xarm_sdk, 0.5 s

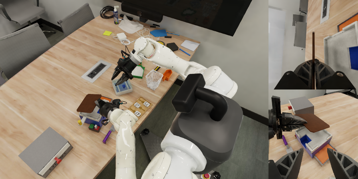R 469 -153 237, 32 69 -65, 91 -42 0, 42. L 498 1 178, 93 -16 -33, -35 -9 -93, 4. Camera 31 322 956, 34 -52 -78, -83 -56 1
right.set_servo_cartesian([468.9, -153.0, 236.5, -180.0, -49.7, 65.0])
right.set_gripper_position(399)
left.set_servo_cartesian([498.1, 1.2, 177.6, -109.6, -8.0, -96.9])
left.set_gripper_position(37)

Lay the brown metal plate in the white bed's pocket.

right.set_servo_cartesian([468.7, -152.9, 236.3, -180.0, -49.8, 65.0])
right.set_gripper_position(398)
left.set_servo_cartesian([499.5, -12.6, 164.3, -111.3, -8.7, -96.0])
left.set_gripper_position(0)
